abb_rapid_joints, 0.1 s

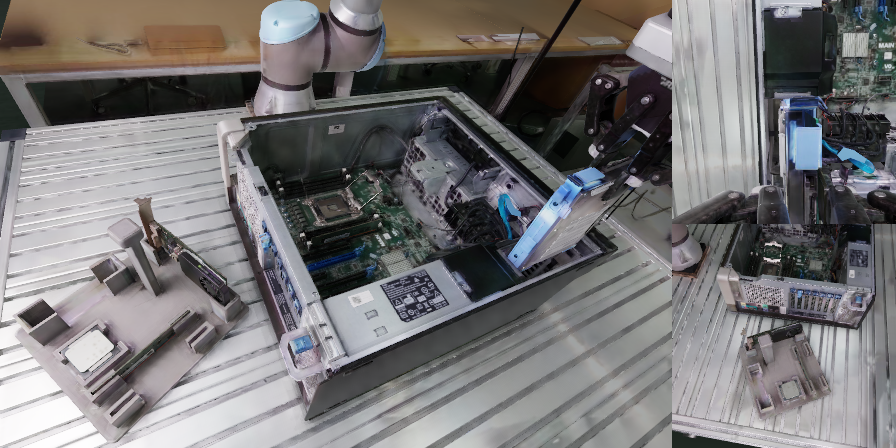R joints 86 -76 80 -93 -82 -94, 606 131 300, 0 14 -99, -100 0 0, 25. Camera 721 -273 495, -55 38 -74, 42 90 15
MoveAbsJ [85.9,-76.1,79.7,-93.4,-81.7,-93.8], vmax, fine, tool0;
g_MoveTo 24.5;

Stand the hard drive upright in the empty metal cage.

MoveAbsJ [85.7,-76.1,81.1,-94.8,-81.7,-94.0], vmax, fine, tool0;
g_MoveTo 0.0;
